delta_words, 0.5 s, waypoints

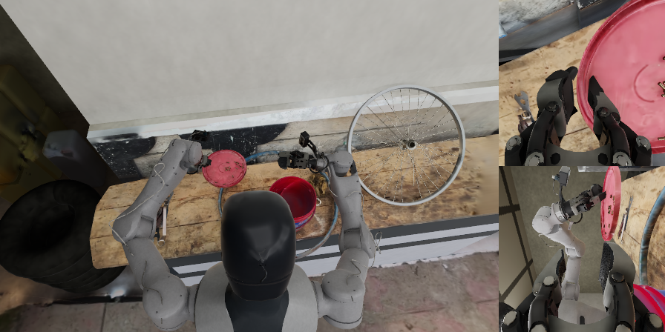R 103 955 668, -99 0 17, 0 100 0, 41. L -221 1019 689, 11 91 40, 97 -1 -24, 11. Camera 1199, -2 83 55, 100 3 0

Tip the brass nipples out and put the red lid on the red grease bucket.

R right 0 tipaway 0 close 1 L right 88 up 61 away 10 tipaway 1 ccw 4 tipleft 1 close 11
